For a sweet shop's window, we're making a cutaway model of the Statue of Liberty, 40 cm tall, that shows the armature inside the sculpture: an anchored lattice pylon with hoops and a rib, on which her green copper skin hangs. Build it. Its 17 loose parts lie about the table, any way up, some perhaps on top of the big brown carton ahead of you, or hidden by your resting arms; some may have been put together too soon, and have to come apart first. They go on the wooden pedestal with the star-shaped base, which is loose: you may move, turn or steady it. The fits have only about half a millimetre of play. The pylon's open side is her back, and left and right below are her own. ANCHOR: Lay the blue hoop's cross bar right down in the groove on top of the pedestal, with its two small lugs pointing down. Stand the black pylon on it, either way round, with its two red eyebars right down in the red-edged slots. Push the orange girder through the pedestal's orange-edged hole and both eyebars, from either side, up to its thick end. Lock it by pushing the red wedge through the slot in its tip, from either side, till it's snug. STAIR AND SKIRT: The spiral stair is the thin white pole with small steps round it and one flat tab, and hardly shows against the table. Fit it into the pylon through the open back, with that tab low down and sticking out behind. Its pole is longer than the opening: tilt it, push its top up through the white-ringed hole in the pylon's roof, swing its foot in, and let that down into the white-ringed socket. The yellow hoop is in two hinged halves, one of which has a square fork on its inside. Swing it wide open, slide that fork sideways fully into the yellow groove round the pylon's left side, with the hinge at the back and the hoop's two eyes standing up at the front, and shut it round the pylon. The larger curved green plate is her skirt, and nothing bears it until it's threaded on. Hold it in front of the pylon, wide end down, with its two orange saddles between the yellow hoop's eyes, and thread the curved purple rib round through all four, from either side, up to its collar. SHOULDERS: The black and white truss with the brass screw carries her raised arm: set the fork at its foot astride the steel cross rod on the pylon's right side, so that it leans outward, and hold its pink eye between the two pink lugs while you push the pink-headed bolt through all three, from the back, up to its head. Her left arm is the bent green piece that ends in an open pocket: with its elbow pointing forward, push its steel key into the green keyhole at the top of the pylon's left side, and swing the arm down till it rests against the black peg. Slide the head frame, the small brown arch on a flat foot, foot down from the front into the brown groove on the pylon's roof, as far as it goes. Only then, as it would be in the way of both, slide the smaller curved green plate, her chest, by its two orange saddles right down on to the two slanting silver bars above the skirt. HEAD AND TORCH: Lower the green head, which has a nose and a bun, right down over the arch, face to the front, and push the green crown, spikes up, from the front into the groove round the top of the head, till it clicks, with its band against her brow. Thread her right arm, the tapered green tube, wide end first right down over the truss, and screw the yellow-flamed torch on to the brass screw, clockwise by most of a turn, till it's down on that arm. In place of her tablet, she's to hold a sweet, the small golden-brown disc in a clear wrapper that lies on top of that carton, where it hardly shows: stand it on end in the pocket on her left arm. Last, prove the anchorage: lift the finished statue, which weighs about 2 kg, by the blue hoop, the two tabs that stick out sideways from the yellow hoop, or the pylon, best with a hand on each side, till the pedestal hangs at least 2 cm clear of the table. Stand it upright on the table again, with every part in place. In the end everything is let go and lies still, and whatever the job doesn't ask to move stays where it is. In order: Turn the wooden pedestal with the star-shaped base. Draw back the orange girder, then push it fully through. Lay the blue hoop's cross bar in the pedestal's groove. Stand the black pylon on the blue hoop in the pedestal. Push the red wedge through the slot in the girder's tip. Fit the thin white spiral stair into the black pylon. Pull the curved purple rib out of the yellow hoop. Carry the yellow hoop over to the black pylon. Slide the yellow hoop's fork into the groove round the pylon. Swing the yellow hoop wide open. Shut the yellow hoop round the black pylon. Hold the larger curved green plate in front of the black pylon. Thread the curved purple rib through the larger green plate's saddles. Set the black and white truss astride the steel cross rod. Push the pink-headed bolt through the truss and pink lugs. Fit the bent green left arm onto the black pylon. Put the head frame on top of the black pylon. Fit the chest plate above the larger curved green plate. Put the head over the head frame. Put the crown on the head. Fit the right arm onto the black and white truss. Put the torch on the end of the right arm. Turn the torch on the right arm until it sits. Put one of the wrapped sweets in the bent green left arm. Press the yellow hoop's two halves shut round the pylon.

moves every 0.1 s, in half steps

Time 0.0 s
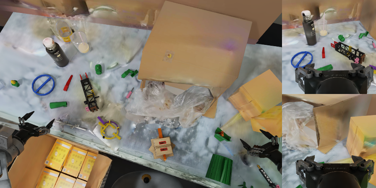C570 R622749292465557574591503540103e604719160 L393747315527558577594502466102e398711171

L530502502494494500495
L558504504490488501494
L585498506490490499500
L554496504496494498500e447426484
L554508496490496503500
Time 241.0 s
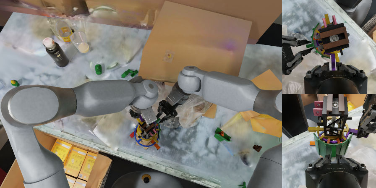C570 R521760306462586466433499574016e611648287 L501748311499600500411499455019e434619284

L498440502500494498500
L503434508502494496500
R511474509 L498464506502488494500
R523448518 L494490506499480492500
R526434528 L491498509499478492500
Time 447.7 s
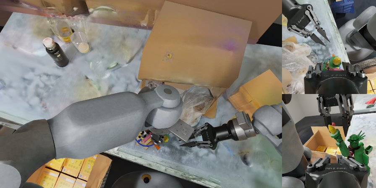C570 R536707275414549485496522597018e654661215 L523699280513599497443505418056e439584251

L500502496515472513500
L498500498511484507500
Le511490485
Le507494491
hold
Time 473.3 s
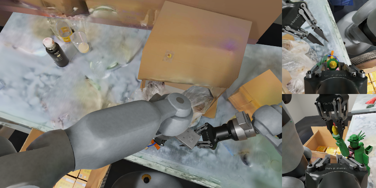C570 R536707275414549485496522597018e654661215 L522702280506600499436503423032e448581247

L500502498494534506490e491526545
L500502498494534506490e484532555
L502502496492534505490
L502502496494534504490
L500502498494534506490
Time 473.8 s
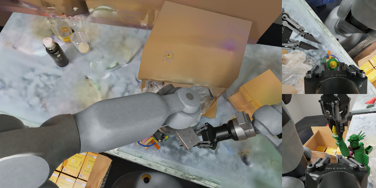C570 R536707275414549485496522597018e654661215 L522702279499600493415496447032e448586256

L500502498494534506490e501528540
L500502498494534506490e497530544
L500502498494534504490
L500502498494534506490
L500500500500500500490
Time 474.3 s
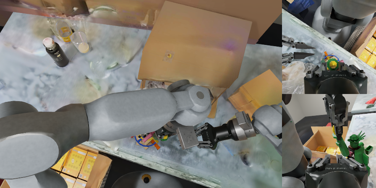C570 R536707275414549485496522597018e654661215 L522702279492599490405490472032e449590263

L500500500500500500490
L498500498498508502490
hold
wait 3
L500502498
L498504498500500498490
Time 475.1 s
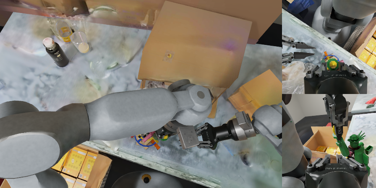C570 R536707275414549485496522597018e654661215 L521702279491599490404489473032e450590263

L498504498
L500500500
hold
L500498500
hold
L500500498498514502490
L500500498496528504490
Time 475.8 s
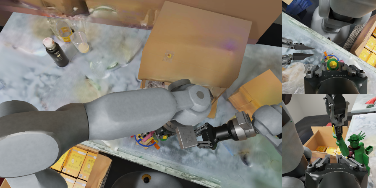C570 R536707275414549485496522597018e654661215 L521702279490599490403488480032e449591263

L500500500500500500490
L500500500500500500490
L498500500500508500490
hold
hold
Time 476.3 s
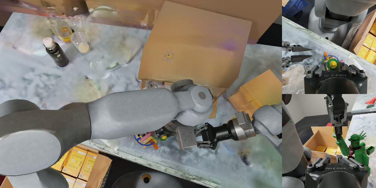C570 R536707275414549485496522597018e654661215 L520702279489599490402487483032e450591264

hold
hold
L500502498498500498490
hold
L500504500
hold
L500500500
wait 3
L500500500498514502490
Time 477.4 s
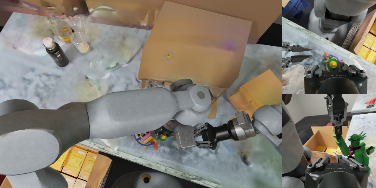C570 R536707275414549485496522597018e654661215 L520702279489599490402487485032e449591264

L498502498496530504490
L500500500500500500490
L500500500500500500490
L500500502500508500490
L502500500
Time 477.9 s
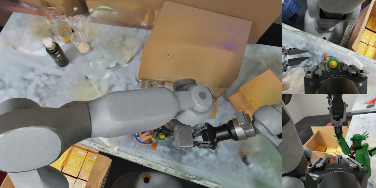C570 R536707275414549485496522597018e654661215 L519702280486599490401486493032e450592265

hold
hold
L502500498
L500502498
hold
L500500500
hold
L498498500
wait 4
L498500500498514502490
L498500498496530504490
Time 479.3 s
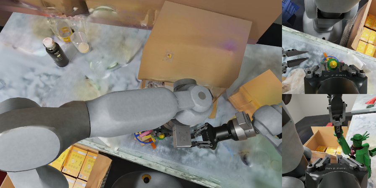C570 R536707275414549485496522597018e654661215 L518702280485598490401485501032e449592265

L500500500500500500490
L500500500500500500490
L498500502500508500490
hold
hold
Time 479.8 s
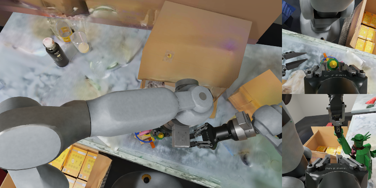C570 R536707275414549485496522597018e654661215 L518702281484598491401485504032e449593266

hold
L500500498
L500502498502502498490
L500504500
L500500500
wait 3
L500500500500500500526
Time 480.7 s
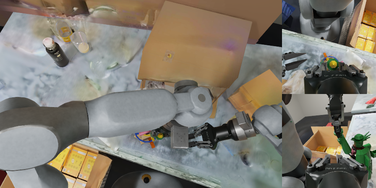C570 R536707275414549485496522597018e654661215 L517702280485599492401485505032e449593266

L500500500500500500526
L500500500500500500522
L498500500500500500507
hold
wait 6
L500500500502486498500
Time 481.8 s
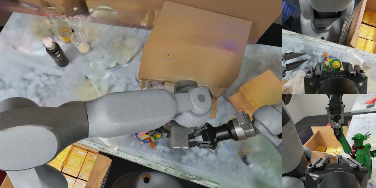C570 R536707275414549485496522597018e654661215 L518702280486599492401486503056e448593265

L502500500506470494500
L500500502505464492500
L498502500505466492500
L498502502505466492500
L498502500506466494500
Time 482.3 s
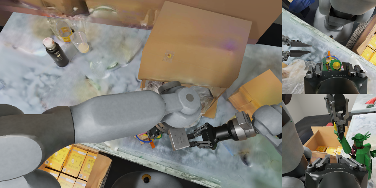C570 R536707275414549485496522597018e654661215 L518702281496600494404495472056e443590261

L498502500506466494500
L498502498506466494500
L496502500505466492500
L496502500505466492500e470506496
L496502500506466494500e472508500
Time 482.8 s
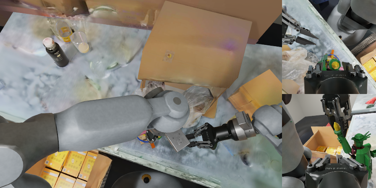C570 R536707275414549485496522597018e654661215 L518702281504600500418504443056e437589258

L502502496504468494500
L500502496502482496500
hold
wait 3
L496498502
L490498503500498498500
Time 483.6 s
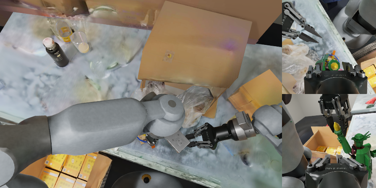C570 R536707275414549485496522597018e654661215 L518702281507600502425507434056e434590257

L490500503
L494502500498500498460
L498502500500502500460
L498502502500500500460
L498502500500500500470
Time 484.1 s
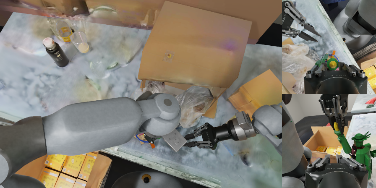C570 R536707275414549485496522597018e654661215 L517701281509600501426507434031e432590257

L498502500500500500470
L498502500500500500470
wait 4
L500502500500514504490
L498502498498530504490
L500500500500500500490
L500500500500500500490
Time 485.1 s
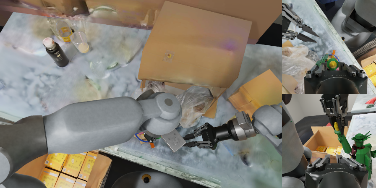C570 R536707275414549485496522597018e654661215 L517701281508600501421507439032e432590257

L498500498500510502490
hold
hold
hold
L500502500
hold
L500504500
L500500500
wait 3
L500500500500500500520
L500500500500500500520
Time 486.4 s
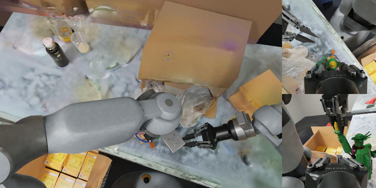C570 R536707275414549485496522597018e654661215 L516701281507600501419506442039e432590257

L500500500500500500517
L500500500500500500506
hold
hold
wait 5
R498502522509492489533
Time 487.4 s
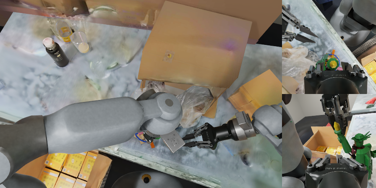C570 R536707276415550485495521598022e654661217 L516701281507600501419506442050e432590257

R497502546519486479533
R494496561522482476523
R494498561522482476507
R492498561522484476500
R494496559522484476500 Le493512513
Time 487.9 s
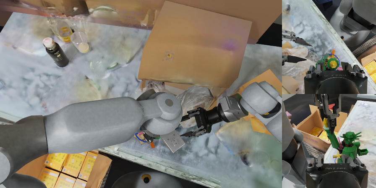C570 R536709289431571484483505598050e650663238 L516701281507600501419506442050e432590258

R494496559523482478500 Le491514515
R494498559523482478500
R494500559522482476500
R494500559522484474500
R492498559522484476500e463450565
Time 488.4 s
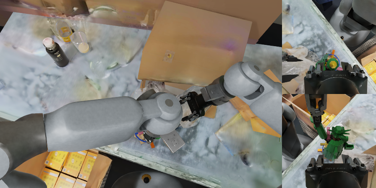C570 R535709304450586491467491594050e642659257 L516702281507600501419506442050e431592259

R494498557520482476500e460442559
R498502560522482474500
R496502558522484474500
R496500556520484474500 Le495508508
R496500556520482474500e453434539 Le495510508
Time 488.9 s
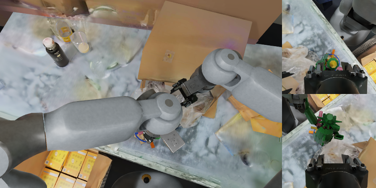C570 R534710319472596503449483585050e631647270 L516701281507600501419506442050e430592259

R495500548519484479500e458432527 L498472500
R501500542517488483500 L494442500
R501500538515490483500 L496424506502498498500
R498500522509494489500e476458508 L498450504
R496500526509492489500e470448506 L483500515497488492500
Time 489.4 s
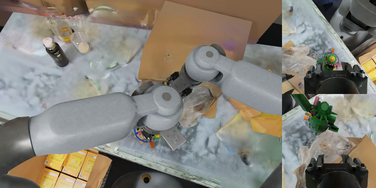C570 R533710328485598513439481577050e622635276 L514691282508600501420507440050e426591255

R503500540515490483500 L464536523491480487500e451518493
R501500538515490483500 L456544523489478489500e451520493
R498500534513488485500 L459546521491480491500
R499500536513488485500e461456509 L461552521493480490500
R499500538513490483500e456448507 L457560521491478491500
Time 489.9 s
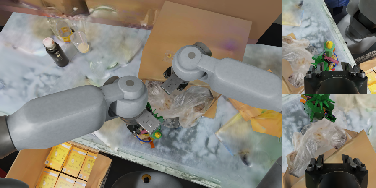C570 R533711337497597524429481568050e614626278 L505702289519598496434510426050e414598255

R504498524509494487500 L475538512493486492500
R500500524509494489500 L473538514495486492500
R500502534513490487500 L467546520495484490500
R497502536515488485500e458464505 L457560521491480491500
R500500522509494489500e466464498 L475538512493486492500
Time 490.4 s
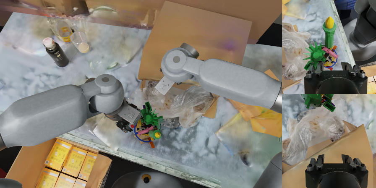C570 R532711345505594534422483560050e606620280 L497713294527596495446511416050e404608256

R502498524509494487500 L475538512493486492500
R500500534511490485500 L469548520493484490500
R497500536513488483500 L458560523491480489500
R500500524509494489500 L475536518495486492500
R500500524509492489500 L475536518495484492500e482520495
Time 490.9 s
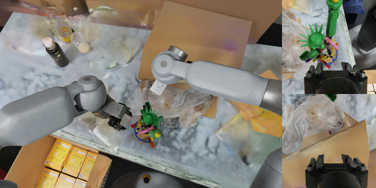C570 R532711352513589543416487553050e598616282 L490723298536593494459510410050e396617255

R500498534513490487500e466480502 L468546522493482490500
R497500536513490485500e458480505 L456560523491478489500
R502498524509494489500 L473538518495486492500
R500500524509494489500 L475536518494486494500
R500500528511492487500 L473538522495484492500
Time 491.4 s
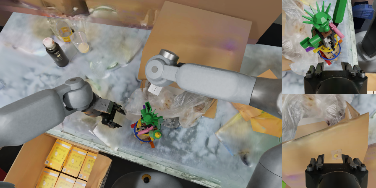C570 R532711359519583553411492545050e591613283 L482734303544590495473508404050e390624254

R498502526509492487500 L467542520493484492500
R500502522507494491500 L475532516495488492500
R499502518506494494500 L481526515498490494500
R499502518507494491500 L488514507498494498500
R499502520507494491500e491514511 L496504504
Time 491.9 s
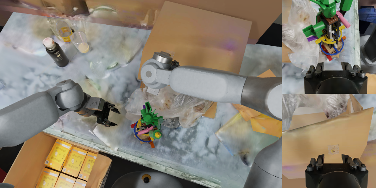C570 R531711365522577560408496539050e586613284 L477741306548588496481506402050e387629253

R499504516505496492500e497518512
R501504512504496494500
R497502510504496496500
R499502510504496496500
R499502512504496496500
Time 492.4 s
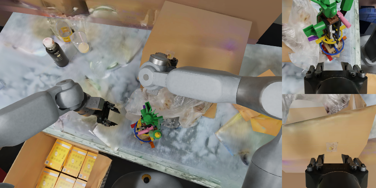C570 R531711368524573564406499535050e585615286 L477741306548588496482506402050e387629253

R501502512504498494500
R501502508
Re506514506
Re512514505
hold
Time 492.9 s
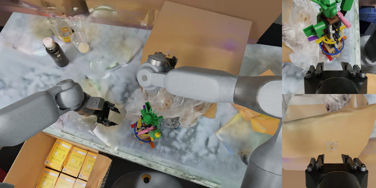C570 R531711369525572565406501535050e584617287 L477741306548588496482506402050e387629253

hold
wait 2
R504524504502496500500
R506542506
R512550501498496500500
R506538502e515532513
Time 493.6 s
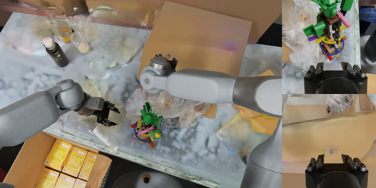C570 R532718371523571566405501532050e585620289 L477741306548588496482506402050e387629253

R506522500e515528511
R502520502
R503516508
R503516510
R505514508
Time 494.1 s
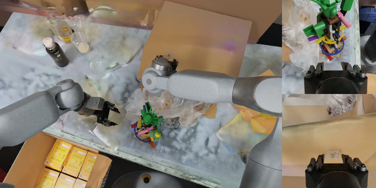C570 R533722372523572566405501532050e587625290 L477741306548588496482506402050e387629253

R502510506e508518505
R502510506e510520505
R502512506
R502512506
R502510502
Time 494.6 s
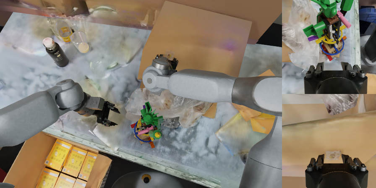C570 R534723374523571567405500532050e588628291 L477741306548588496482506402050e387629253

R502508498
R502508496
R502508496
R502508496
R500508496
R500508496
R502508496
R502508496
R502510496498498498500
R502512496
R502514496
R500500500500500500500
hold
R500500498
R500498498
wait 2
R500496498
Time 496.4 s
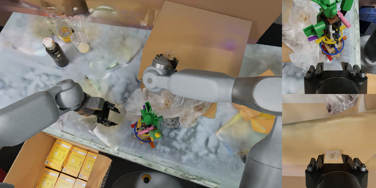C570 R534723374523571567405501531050e588628291 L477741306548588496482506402050e387629253

R500496498500500500460
R500498500500500500460
R500498500500500500460
R500498500500500500470
R500498500500500500470
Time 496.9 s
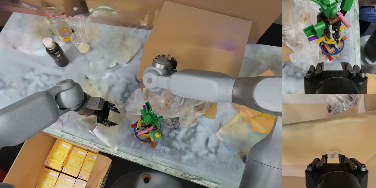C570 R534723374522571567405501531031e588627291 L477741306548588496482506402050e387629253

R500498500500500500470
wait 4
R500476496
R497456490
R489446481493506509490
R484452471485510515490
R480456471481512521490
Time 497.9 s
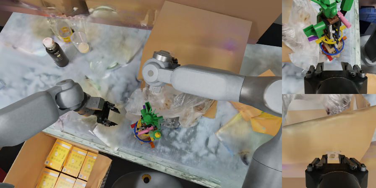C570 R532714368521578559407497536031e591623288 L477741306548588496482506402050e387629253

R480464467480514524490
R482470467478516526490
R482474467476516526490
R482478469476518524490
R482484467476518524490e509490491
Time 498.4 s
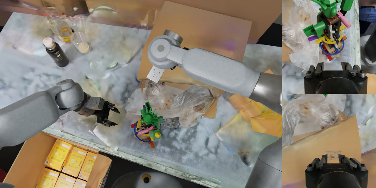C570 R527709357509593536415488551031e597624287 L477741306548588496482506402050e387629253

R481488465476516526490e511488489
R488486471478516524490
R486490469478518524490
R482496467476518524490
R481500465476516524490e518504495
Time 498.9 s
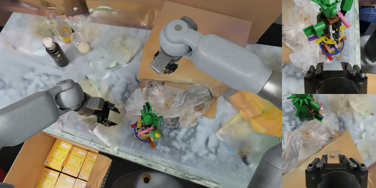C570 R522706347491599514427484566031e601625285 L477741306548588496482506402050e387629253

R483502465476516526490e520502493
R488502469476518524490
R488506469476518524490
R485512465474516524490
R483516463474516524490
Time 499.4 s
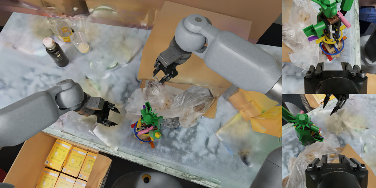C570 R517707337469595494441486580031e608630284 L477741306548588496482506402050e387629253

R483524463474518524490e528528494
R483528463474518524490e530530494
R489538463475516522490
R485544461474516524490
R483548459474516524490
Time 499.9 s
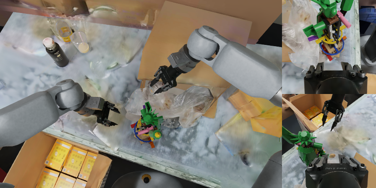C570 R512715328447582480456494590031e615640282 L477741306548588496482506402050e387629253

R485548463475514520490
R492534472483508513490
R495530484491506509490
R495530490494504506490
R497530488494504504490
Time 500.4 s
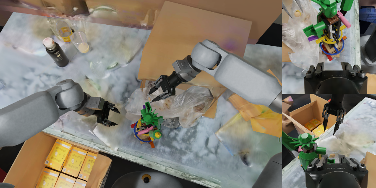C570 R510723323437574475463500593031e620649281 L477741306548588496482506402050e387629253

R497526490494504504490
R497522492494502502490
R498518494
R498514496498502502490
R498514496e506518498
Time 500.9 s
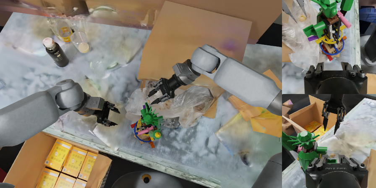C570 R510727321435571474465502594031e620652281 L477741306548588496482506402050e387629253

R500514494496502502490
R498512496
R500510496
R500506500
hold
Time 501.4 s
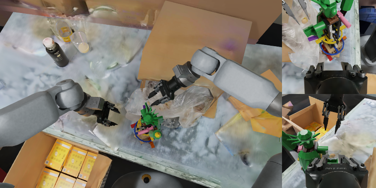C570 R509729321434571473465503594031e621654281 L477741306548588496482506402050e387629253

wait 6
R500502498
R500504498
R500506498
R502506498
R502506498
R500506498
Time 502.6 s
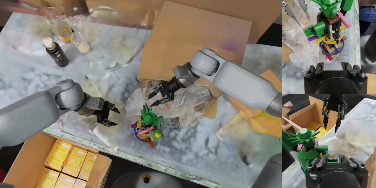C570 R509730321434570473465503594031e621655281 L477741306548588496482506402050e387629253

R500506498
R502506498
R502506498
R500506498
R500506500
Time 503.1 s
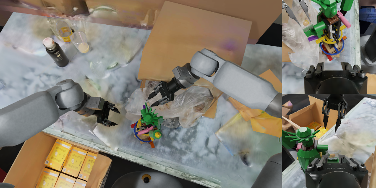C570 R509732320434570473466503594031e621655281 L477741306548588496482506402050e387629253

R500508500
R500508498
R500506498
R500508498
R500512498
